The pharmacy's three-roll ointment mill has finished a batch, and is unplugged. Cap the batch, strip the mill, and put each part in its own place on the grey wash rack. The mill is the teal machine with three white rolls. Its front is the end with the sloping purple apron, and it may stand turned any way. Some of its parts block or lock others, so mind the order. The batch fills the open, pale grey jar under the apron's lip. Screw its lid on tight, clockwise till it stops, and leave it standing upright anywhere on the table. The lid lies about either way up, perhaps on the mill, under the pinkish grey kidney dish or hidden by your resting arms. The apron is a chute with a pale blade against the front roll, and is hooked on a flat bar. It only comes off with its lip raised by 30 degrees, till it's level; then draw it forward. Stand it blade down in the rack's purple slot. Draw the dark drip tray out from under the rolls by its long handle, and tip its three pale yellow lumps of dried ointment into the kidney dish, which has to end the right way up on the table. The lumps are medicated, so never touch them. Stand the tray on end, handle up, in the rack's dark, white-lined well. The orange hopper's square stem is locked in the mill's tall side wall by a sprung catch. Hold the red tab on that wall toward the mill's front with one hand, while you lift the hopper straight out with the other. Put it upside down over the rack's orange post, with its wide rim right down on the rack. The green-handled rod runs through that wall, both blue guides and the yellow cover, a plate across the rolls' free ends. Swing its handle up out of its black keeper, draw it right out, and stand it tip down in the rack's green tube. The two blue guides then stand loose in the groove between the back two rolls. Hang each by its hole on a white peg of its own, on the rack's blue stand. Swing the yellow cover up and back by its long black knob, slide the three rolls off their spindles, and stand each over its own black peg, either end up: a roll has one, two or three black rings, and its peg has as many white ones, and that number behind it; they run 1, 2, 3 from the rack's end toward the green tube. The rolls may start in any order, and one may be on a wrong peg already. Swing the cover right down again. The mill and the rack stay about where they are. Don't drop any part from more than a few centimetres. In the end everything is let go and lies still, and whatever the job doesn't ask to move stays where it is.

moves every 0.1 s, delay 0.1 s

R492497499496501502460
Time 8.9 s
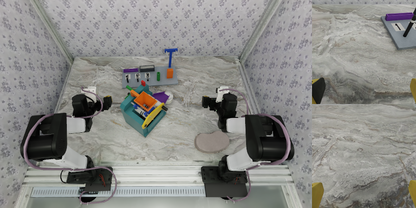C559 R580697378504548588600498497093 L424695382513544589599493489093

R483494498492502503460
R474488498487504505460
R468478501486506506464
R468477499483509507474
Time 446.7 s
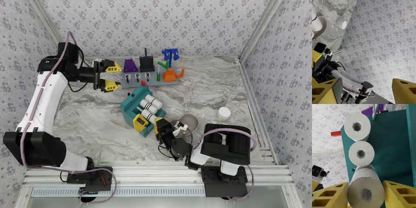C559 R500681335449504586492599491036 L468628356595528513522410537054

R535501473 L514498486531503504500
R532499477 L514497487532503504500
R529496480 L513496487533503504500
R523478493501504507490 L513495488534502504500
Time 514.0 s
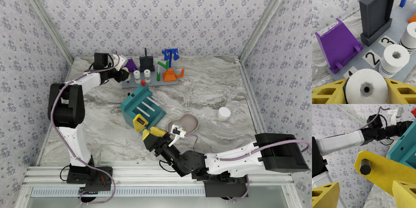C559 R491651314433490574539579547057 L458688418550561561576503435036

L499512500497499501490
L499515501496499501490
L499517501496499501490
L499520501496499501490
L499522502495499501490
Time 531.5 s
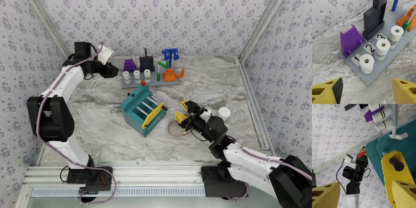C559 R524668347434507575471589465056 L447665406549565558576501435053

hold
hold
hold
hold
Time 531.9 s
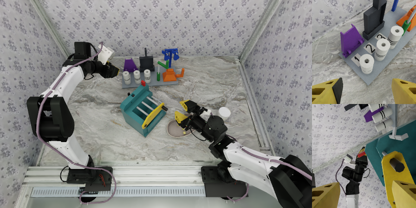C559 R524668347434508575472590466056 L447665406549565558576501435053

hold
hold
hold
hold
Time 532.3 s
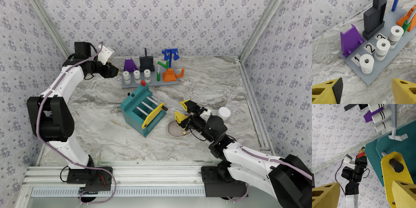C559 R524668347434508575472590466056 L447665406549565558576501435053

hold
hold
hold
hold
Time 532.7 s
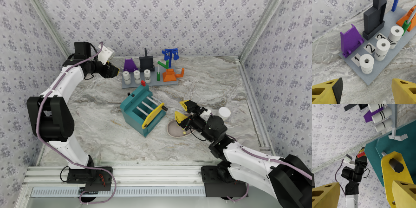C559 R524668347434508575472590466056 L447665406549565558576501435053

hold
hold
hold
hold
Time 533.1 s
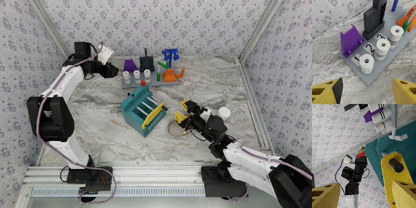C559 R524668347434508575472590466056 L447665406549565558576501435053

done
